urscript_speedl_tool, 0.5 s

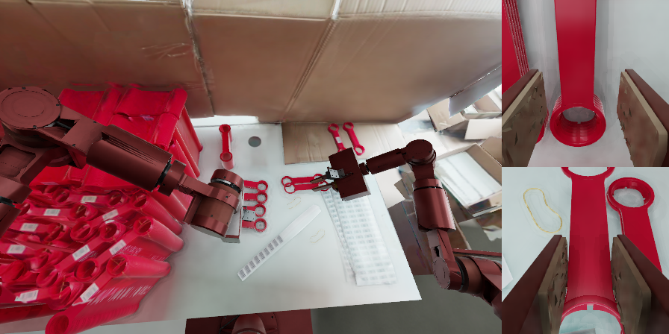R 215 646 280, -77 63 -7, -9 0 100, 19. L -40 633 159, 0 100 0, -6 0 -100, 33. Base. Head 0 62. Camera 688, 1 88 47, 100 -1 0

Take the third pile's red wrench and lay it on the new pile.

speedl(in_tool([-0.013, 0.063, 0.008, -0.01, -0.01, 0.01]), a=5) # right
rq_move(255) # right
speedl(in_tool([-0.008, -0.007, 0.045, 0.00, 0.00, -0.01]), a=5) # left
rq_move(145) # left
set_base([0.000, 0.000, -0.002])
set_head([0.00, 0.00])
